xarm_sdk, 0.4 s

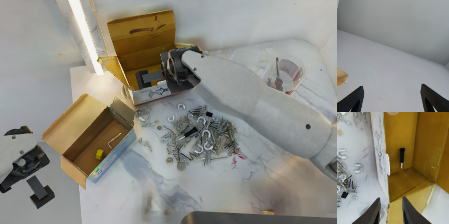R 569 105 176, 34 13 -93, 88 31 36, 27. L 286 460 195, -2 42 -91, -68 66 32, 69. Camera 155 96 966, 36 2 -93, 6 -100 0
right.set_servo_cartesian([569.0, 104.8, 175.5, 158.7, -0.6, 109.6])
right.set_gripper_position(251)
left.set_servo_cartesian([285.7, 460.2, 195.2, 160.3, 15.5, -139.8])
left.set_gripper_position(652)

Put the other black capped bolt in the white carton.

right.set_servo_cartesian([567.1, 102.7, 171.7, 159.1, -0.4, 109.4])
right.set_gripper_position(263)
left.set_servo_cartesian([285.8, 460.1, 195.2, 160.3, 15.5, -139.9])
left.set_gripper_position(665)
